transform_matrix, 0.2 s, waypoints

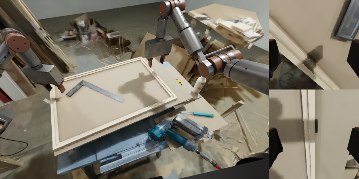R 742 -250 167, 0 0 -100, 25 -97 0, 72. L 664 310 133, -1 -9 -100, -38 -92 8, 72. Base. Head -11 49. Camera 154 -13 632, 65 -12 -75, -18 -98 0
right matrix: 0.967 0.254 0.004 0.742 0.254 -0.967 0.003 -0.250 0.004 -0.002 -1.000 0.167; gripper: 0.072
left matrix: 0.924 -0.381 -0.010 0.664 -0.381 -0.921 -0.086 0.310 0.024 0.083 -0.996 0.133; gripper: 0.072
base: 0.000 0.000 0.000
head: -0.186 0.849

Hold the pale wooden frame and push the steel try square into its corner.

right matrix: 0.967 0.255 0.007 0.742 0.255 -0.967 0.007 -0.250 0.008 -0.005 -1.000 0.166
left matrix: 0.848 -0.530 0.018 0.689 -0.528 -0.846 -0.075 0.257 0.055 0.055 -0.997 0.135
head: -0.180 0.838
